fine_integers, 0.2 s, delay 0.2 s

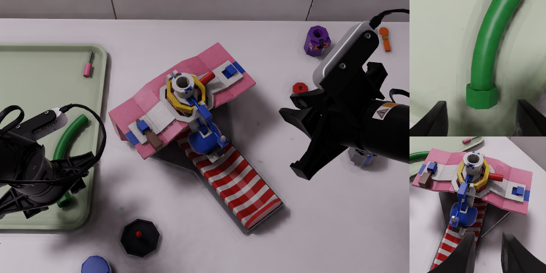R 294 -109 271, 51 58 -64, 79 -60 9, 18. L 253 246 51, 13 2 -99, 52 -85 5, 47. Camera -28 -8 864, 43 2 -90, 2 -100 -1
29403,-10876,27083,-23050,-11993,-11375,1818,25306,24614,5055,30049,8445,2015,4707

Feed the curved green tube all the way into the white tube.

29403,-10875,27084,-23067,-12020,-11359,1818,25623,24653,3243,30159,8624,2150,4705
